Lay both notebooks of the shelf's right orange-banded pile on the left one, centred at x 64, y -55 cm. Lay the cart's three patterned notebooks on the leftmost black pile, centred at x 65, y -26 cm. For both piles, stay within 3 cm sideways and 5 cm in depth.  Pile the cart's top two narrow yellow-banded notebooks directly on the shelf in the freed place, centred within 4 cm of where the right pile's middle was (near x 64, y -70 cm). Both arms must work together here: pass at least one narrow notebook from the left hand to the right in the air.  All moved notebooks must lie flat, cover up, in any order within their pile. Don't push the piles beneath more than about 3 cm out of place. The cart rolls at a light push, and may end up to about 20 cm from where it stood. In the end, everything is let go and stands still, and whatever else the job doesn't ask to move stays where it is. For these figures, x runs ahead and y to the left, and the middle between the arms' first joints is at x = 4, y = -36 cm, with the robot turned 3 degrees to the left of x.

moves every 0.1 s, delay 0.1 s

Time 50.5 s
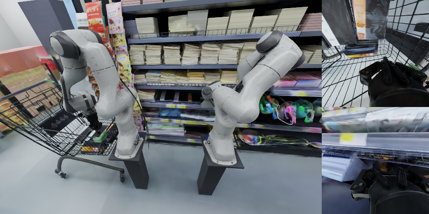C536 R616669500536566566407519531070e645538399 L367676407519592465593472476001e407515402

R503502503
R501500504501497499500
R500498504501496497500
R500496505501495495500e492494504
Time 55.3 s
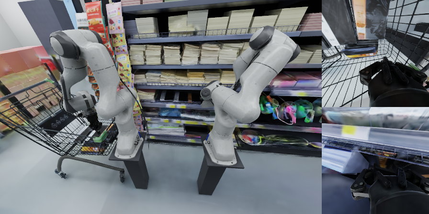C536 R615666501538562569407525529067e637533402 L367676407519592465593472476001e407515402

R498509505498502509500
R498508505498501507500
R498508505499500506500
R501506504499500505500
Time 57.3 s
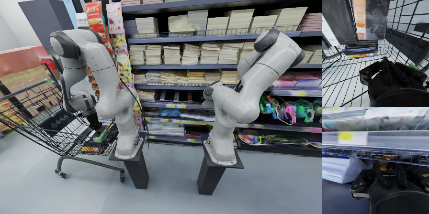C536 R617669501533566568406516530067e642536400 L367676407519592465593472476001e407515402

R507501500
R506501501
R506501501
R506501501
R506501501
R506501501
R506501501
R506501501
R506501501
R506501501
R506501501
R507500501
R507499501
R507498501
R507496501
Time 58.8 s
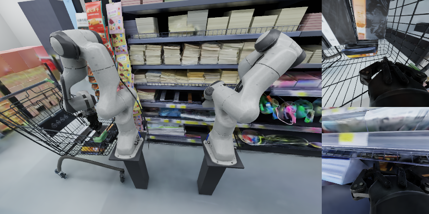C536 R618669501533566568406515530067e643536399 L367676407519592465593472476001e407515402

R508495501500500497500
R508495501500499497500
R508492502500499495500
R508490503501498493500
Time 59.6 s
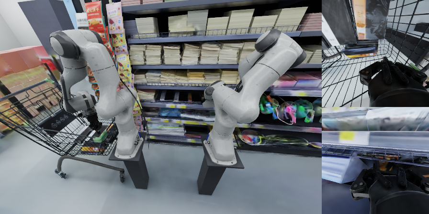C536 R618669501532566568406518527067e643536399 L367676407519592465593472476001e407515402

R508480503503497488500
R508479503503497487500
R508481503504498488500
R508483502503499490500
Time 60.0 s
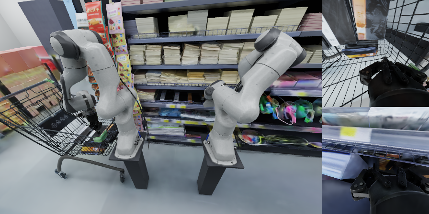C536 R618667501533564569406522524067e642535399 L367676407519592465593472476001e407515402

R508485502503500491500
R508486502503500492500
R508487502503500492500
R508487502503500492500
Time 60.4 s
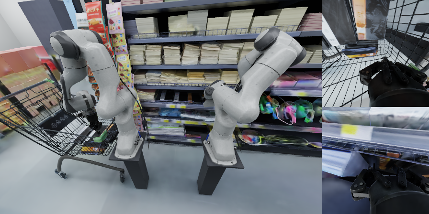C536 R618666502533564570406524523067e641534399 L367676407519592465593472476001e407515402

R508487502503500492500
R508487502503500492500
R508487502503500492500
R508488502503500492500
R508488502503500492500
R508488502503500492500
R508488502503500492500
R508488502503500492500
R508488502504501492500
R508487501506501492500
R508487501507502492500
R508488501508502492500
R507488501508503493500
R506489502509503494500
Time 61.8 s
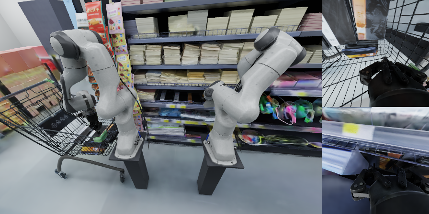C536 R618666501535560572407526524067e641534399 L367676407519592465593472476001e407515402

R505489502509503494500
R505490503509503495500e487493508
R504489503508501492500e483491510
R503487504507500489500
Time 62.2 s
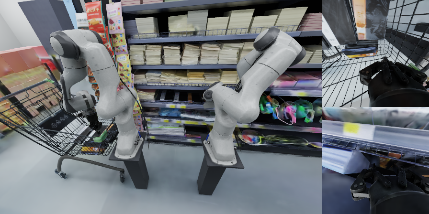C536 R618665501537556574407527526067e640534400 L367676407519592465593472476001e407515402

R503484504506499487500
R502481504506498485500
R502480503505497484494
R501479503505496483494e466481512
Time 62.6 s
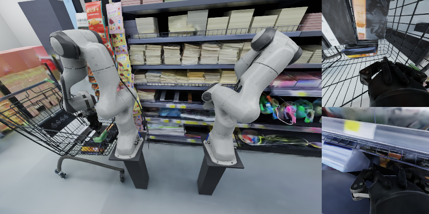C536 R618664501541551576410534525063e637533403 L367676407519592465593472476001e407515402

R501480502504496483492e465481513
R503479502505497482500
R503479502504496482495
R503480502503496481500
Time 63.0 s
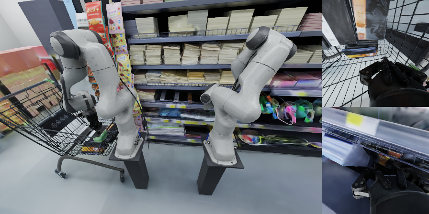C536 R617662502543546578413543523058e633531406 L367676407519592465593472476001e407515402

R502482501502496481494e469485510
R502482501501496481500e469486510
R501483501501496481491
R503482500501497481495
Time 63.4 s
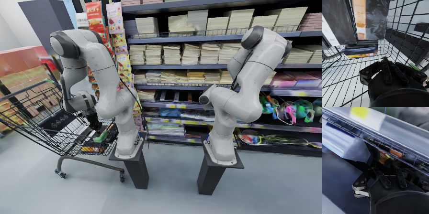C536 R615661502544542580417554518051e629530409 L367676407519592465593472476001e407515402

R503483500501498481492
R504484499501498481500e472490509
R503485498500498482491e472491510
R504484498500499482495
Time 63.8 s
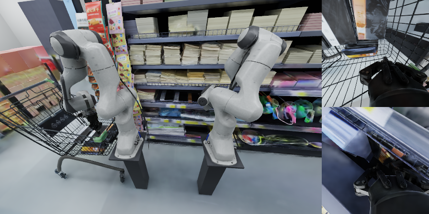C536 R614660502545537581424564513042e625529411 L367676407519592465593472476001e407515402

R505484498501500485491
R507485498502501489500
R507487497502501492500
R508488497502502493500
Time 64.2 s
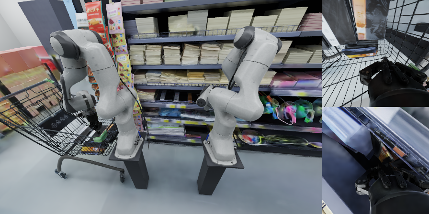C536 R613659503546535582429569511033e623529413 L367676407519592465593472476001e407515402

R508488497502502493500
R508488497502502493500
R508488497502502494500
R508489497502502494500
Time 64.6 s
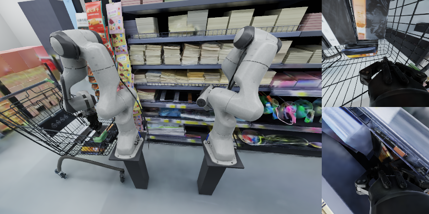C536 R613659503546534582430570510033e622529414 L367676407519592465593472476001e407515402

R508489497502502494500
R508489497502502494500
R508489497502502494500
R508489497502502494500
R508489497502502494500
R508489497502502494500
R508489497502502494500
R508489497502502494500
R508489497502502494500
R508489497502502494500
R508489497502502494500
R508489497502502494500
R508489497502502494500
R508489497502502494500
R508489497502502494500
R507488497500501489500
R506487497499499484500
R506487497498498479500
R505487496497498478500
R505489496496498477494e475495508
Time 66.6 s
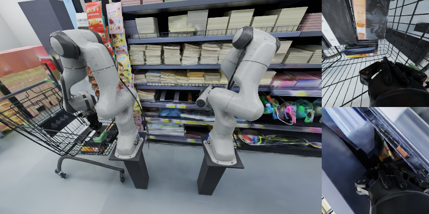C536 R614657503549529582441580506033e621529414 L367676407519592465593472476001e407515402

R503492494495498477494e475495509
R495494495494496478493
R500500500500500500500
R500500500500500500500
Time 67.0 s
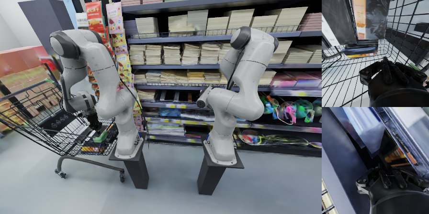C536 R618656503552527581450587503025e620529415 L367676407519592465593472476001e407515402

R498501500501500503500
R494501501
R494502502
R490502503500497502500
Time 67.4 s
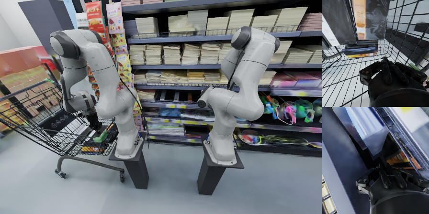C536 R621656502554527580449586505025e620529414 L367676407519592465593472476001e407515402

R489502503500497502500
R489502503500497502500
R489502503500497502500
R489502503500497502500
R489502503500497502500
R489502503500497502500
R485500498500498502500
R482499493500498502500
R479497489500498502500
R475495484500498502500
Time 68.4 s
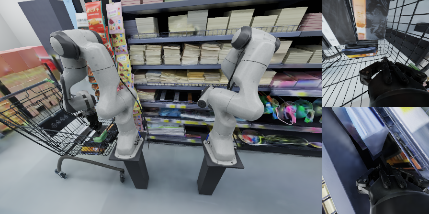C536 R621657502553527580449586505025e620528414 L367676407519592465593472476001e407515402

R469492475501498503510e474484493
R466487469503499505510e468479489
R464482463505500508516
R462479460507501510508
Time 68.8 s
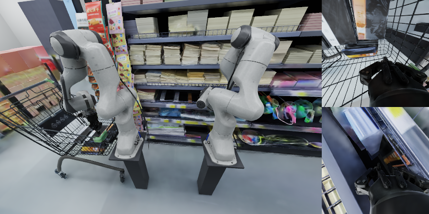C536 R615657496552530580445583505036e617526413 L367676407519592465593472476001e407515402

R470479469506500508507
R474479471505501508508
R478481473504502508508
R479482474503502508507
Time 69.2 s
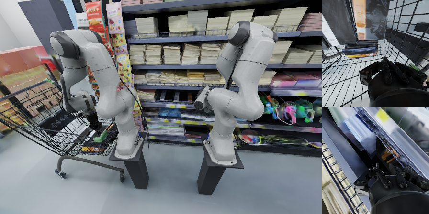C536 R608654488551533579437577509051e610521409 L367676407519592465593472476001e407515402

R483484478503501506500
R487486480502502506509
R489488481501502506509
R490490482501502506509
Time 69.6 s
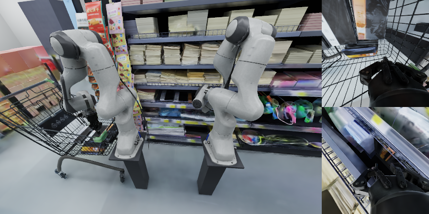C536 R604652484551537578431571511058e602516403 L367676407519592465593472476001e407515402

R490489484501502505500
R491490484501502504500
R491491485501502504500
R492491485501502504500
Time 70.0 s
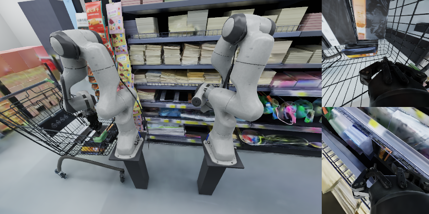C536 R601651482550541576427567512060e595513397 L367676407519592465593472476001e407515402

R494492487501502502500
R496493489
R497494491
R497497492
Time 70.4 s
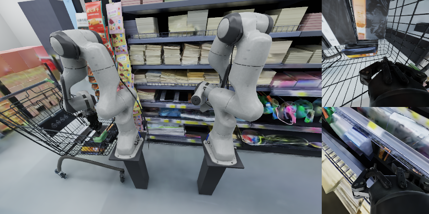C536 R601649480551542575426566513060e589511393 L367676407519592465593472476001e407515402

R496498492
R496498492
R496498494
R498497496
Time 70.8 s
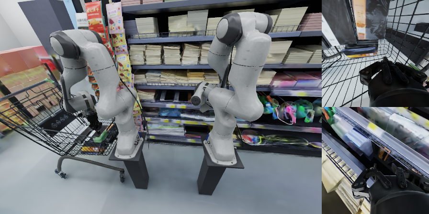C536 R600649479551542575426565514060e587511392 L367676407519592465593472476001e407515402

R499498498
hold
hold
hold
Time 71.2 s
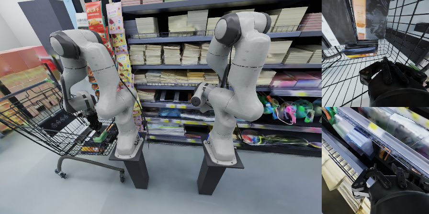C536 R600649478551541575426566514060e585511391 L367676407519592465593472476001e407515402

R498501501
R498501501
R498501501
R498501501
R498501501
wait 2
Re503500502
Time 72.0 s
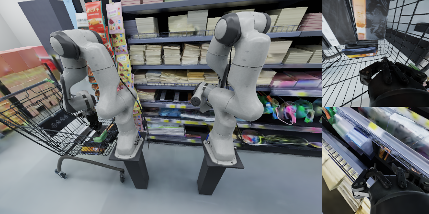C536 R599649478551541576426566514060e585511391 L367676407519592465593472476001e407515402

Re503500501
R500501501500500501500e503500501
R501500501501501502500e503500501
R501500502e503500500
R501500502501501503500e503500500
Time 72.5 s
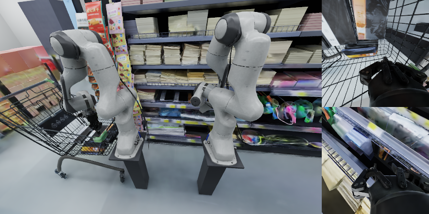C536 R599649478551541576425565515060e585511391 L367676407519592465593472476001e407515402

R500500502500501503500e503500499
R500500501500502503500e503499498
R500500501500502504500e502499498
R500501500500502504500e501499497
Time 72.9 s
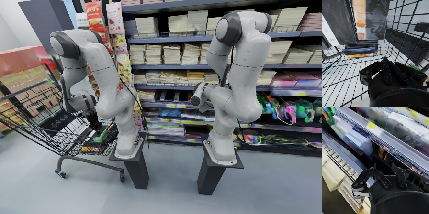C536 R599648479551542575424562517060e586510391 L367676407519592465593472476001e407515402

R500502500500502504500e501499497
R500502499499503505500e500499497
R499502499499503505500e500499496
R498502499499503505500e499499495
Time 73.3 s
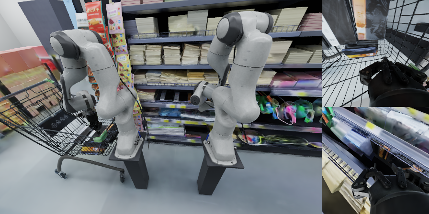C536 R599648480551543575422559519060e587510391 L367676407519592465593472476001e407515402

R500502499499503505500e497499495
R501502498499503505500e496499495
R501503497499503505500e496499495
R502504497499503505500e496499496
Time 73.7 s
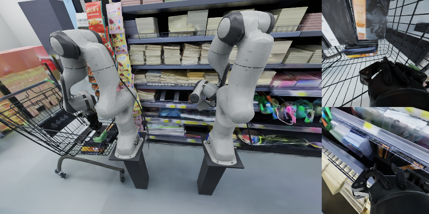C536 R598646481551544574420555523060e587510389 L367676407519592465593472476001e407515402

R502505496499503505500e495499497
R501506496499503505500e495499497
R500506495498503505500e494500497
R500507495498503505500e494500498
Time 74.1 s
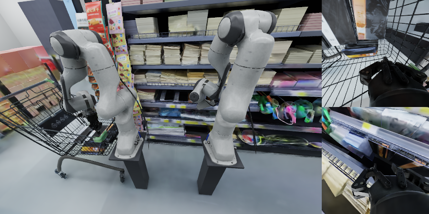C536 R598645482551545573418551526060e587510388 L367676407519592465593472476001e407515402

R501508494497503505500e493500498
R501509494497503505500e493500499
R501510493497502505500e493500499
R500511492497502505500e493500500
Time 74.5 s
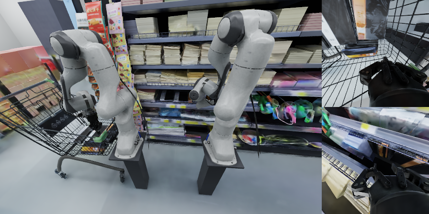C536 R598645483551546572417547530060e586509387 L367676407519592465593472476001e407515402

R500512491497502505500e493500501
R500513491497503505500e493501502
R499514490496503505500e493501502
R498515490496502505500e493501503
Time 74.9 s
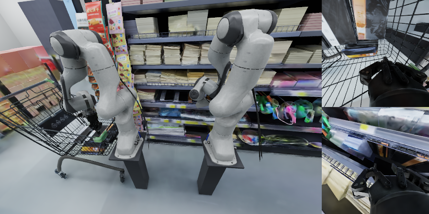C536 R599644483552547571416543533060e585509386 L367676407519592465593472476001e407515402

R498515490496502505500e494501503
R498516489496502505500e494501504
R497517489495502505500e494501504
R496517489495502505500e495501505
